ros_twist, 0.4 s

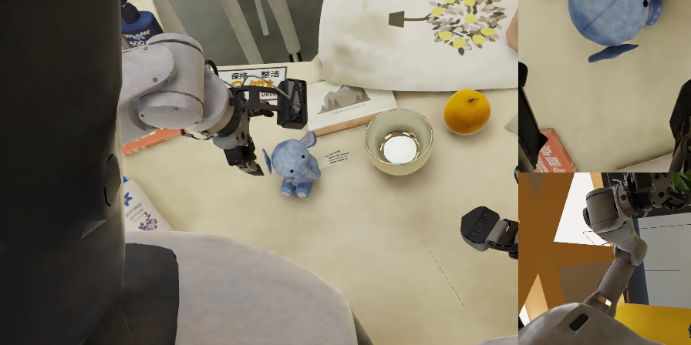R 299 -249 210, 54 79 28, -9 39 -92, 120. L 414 81 139, 20 -14 -97, -98 -10 -19, 86. Camera 5 -181 852, 43 30 -85, 14 -95 -27

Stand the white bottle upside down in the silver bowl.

right_twist: {linear: {x: 0.000, y: 0.000, z: 0.000}, angular: {x: 0.00, y: 0.00, z: 0.00}}
right_gripper: {position: 0.121}
left_twist: {linear: {x: -0.058, y: 0.115, z: 0.003}, angular: {x: 0.17, y: 0.00, z: -0.45}}
left_gripper: {position: 0.110}
